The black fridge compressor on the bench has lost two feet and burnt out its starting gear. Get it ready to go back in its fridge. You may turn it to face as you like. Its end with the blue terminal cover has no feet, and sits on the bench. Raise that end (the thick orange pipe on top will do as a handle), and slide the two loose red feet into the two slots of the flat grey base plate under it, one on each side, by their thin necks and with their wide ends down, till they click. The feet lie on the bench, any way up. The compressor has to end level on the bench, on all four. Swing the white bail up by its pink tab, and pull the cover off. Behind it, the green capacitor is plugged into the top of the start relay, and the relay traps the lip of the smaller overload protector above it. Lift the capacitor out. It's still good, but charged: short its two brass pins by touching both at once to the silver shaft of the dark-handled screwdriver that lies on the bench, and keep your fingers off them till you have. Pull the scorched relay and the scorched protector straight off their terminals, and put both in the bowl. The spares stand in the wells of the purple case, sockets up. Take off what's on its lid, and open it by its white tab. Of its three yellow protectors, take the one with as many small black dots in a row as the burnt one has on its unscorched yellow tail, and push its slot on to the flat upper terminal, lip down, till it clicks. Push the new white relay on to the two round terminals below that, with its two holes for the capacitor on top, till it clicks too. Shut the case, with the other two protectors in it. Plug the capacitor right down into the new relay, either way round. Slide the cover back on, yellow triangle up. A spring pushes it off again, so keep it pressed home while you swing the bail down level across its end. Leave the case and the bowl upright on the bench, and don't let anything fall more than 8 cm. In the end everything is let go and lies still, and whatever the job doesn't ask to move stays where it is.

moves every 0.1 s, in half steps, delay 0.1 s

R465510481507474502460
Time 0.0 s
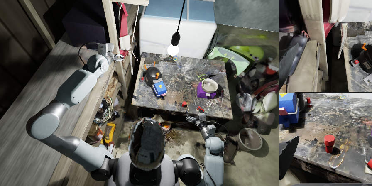C558 R601763382477527593597501523092e607774226 L467689443511558580598504483092e409648304

R431520464512448505460
R433542461500432500468
R430544468492420494486e633432570
R454538491484420480500e667404624
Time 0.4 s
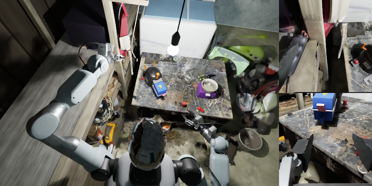C558 R585766374440523577579500561054e618765230 L467689443511558580598504483092e409648304

R474536510475424465500
R491524526475430449500
R490520524482444451500
R511514522487466462500
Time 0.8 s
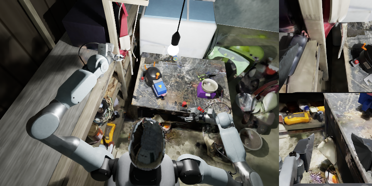C558 R577771376419550532535497594053e647734261 L467689443511558580598504483092e409648304

R526526524487466448500e477188659
R530534531487454425500e420246690
R513518544496450420500
R520514546502452420500
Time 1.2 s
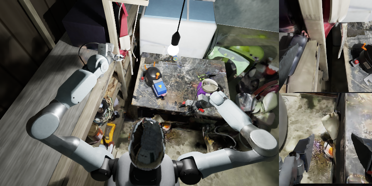C558 R579774380437577508509497600053e646683291 L467689443511558580598504483092e409648304

R522508546510458420500
R520504548517460420500
R517502543519460422500
R519502544521460423500e382444559
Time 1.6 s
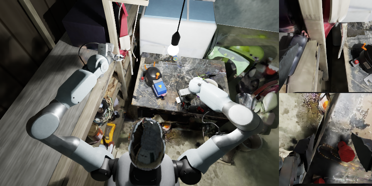C558 R586777392497600504472495596053e619659315 L467689443511558580598504483092e409648304

R513504532517468437500e403466547
R506508521511476453500
R503506510505486476500
R500504500500496494500
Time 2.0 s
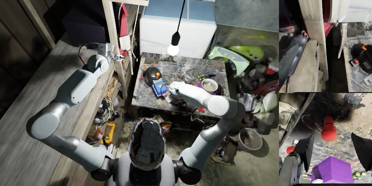C558 R589778399535592519452500588053e600651324 L467689443511558580598504483092e409648304

hold
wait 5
R521518507
R541536513
R540548509
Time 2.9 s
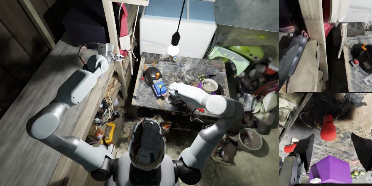C558 R590779400536591520451500587053e599651325 L467689443511558580598504483092e409648304

R526546509
R510528505500498500463
R504510501500500500463
R498502501500500500472
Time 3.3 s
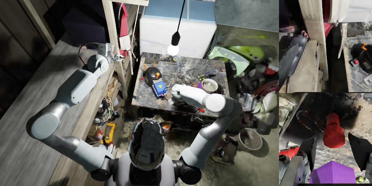C558 R596787401537591520451501587036e601656329 L467689443511558580598504483092e409648304

R498502499500500500487
R498502499500500500487
R498502499500500500487
hold
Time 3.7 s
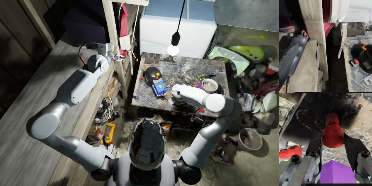C558 R596787402537591520451501587029e602656328 L467689443511558580598504483092e409648304

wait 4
R497476497496504509490
R496452495492508517490
R502448501484522540490
R501460502478534562490
R511472509479540571490
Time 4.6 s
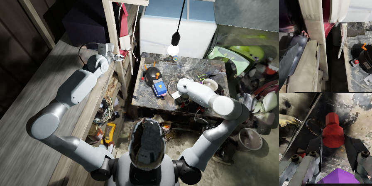C558 R593782398522597509457502590029e607656324 L467689443511558580598504483092e409648304

R509482508482538574490
R510494505486538575490e598596472
R509502504491538576490
R507516502496536578490
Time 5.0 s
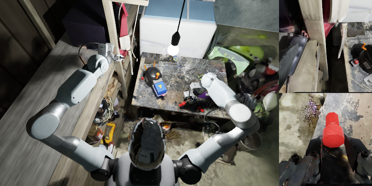C558 R591778397461592495485500599029e629674318 L467689443511558580598504483092e409648304

R506526500499536577490
R508542500499530563490
R508550498502522549490
R504548501503512524490
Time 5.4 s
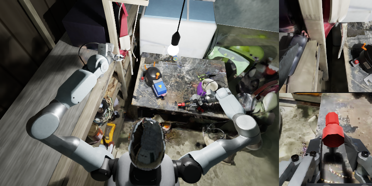C558 R590783398420560508509499600029e641694313 L467689443511558580598504483092e409648304

R512550497499504504490
R503528503
R505522503
R506512505502500499518
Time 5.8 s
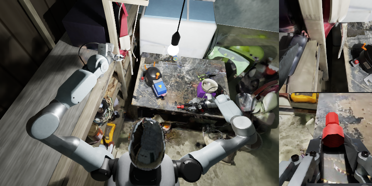C558 R591791397417554510512499599029e642701315 L467689443511558580598504483092e409648304

R505504503502500499518e505512494
R503500503499500498515e506510492
R505498503500502500506
R504498501
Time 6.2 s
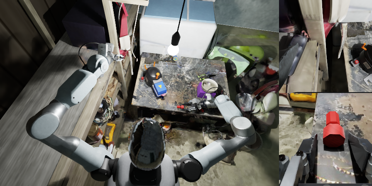C558 R591793397417554511512499599045e642703314 L467689443511558580598504483092e409648304

R506500498
R504498501
R504498501
hold
hold
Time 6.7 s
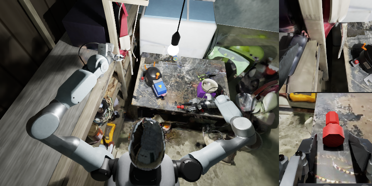C558 R591793397417554511512499599046e643703314 L467689443511558580598504483092e409648304

hold
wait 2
R494468500499500488500 L527520478501508498460
R488436501498500478500 L552540456503516497460
R465420510497498461500 L579562435503522497466
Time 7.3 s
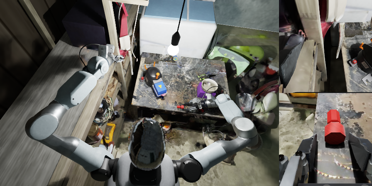C558 R592790397421560510513500599046e643699312 L469691441515557581598503480075e408649303

R457438504494498443500 L592570428503524497485
R454458501494496437500 L600582442508522498495
R460478497492496438500 L601586460512518497500
R471504492490496436500 L603600476512512499500
